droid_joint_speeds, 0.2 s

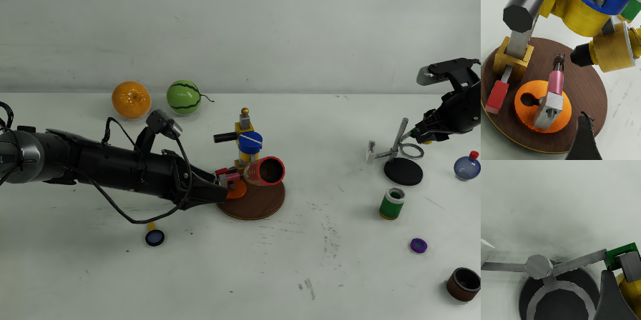R joints -9 140 -124 19 54 -40, 591 -324 72, 47 20 -86, 40 -92 0, 26. L joints -6 127 -83 -80 59 101, 452 60 77, 19 -87 -46, -86 -37 35, 53. Camera 18 28 527, 74 -2 -67, -1 -100 1

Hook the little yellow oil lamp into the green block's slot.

[0.00, 0.00, 0.04, 0.00, -0.05, -0.01, 0.75, 0.00, 0.00, 0.00, 0.00, 0.00, 0.00, 0.48]
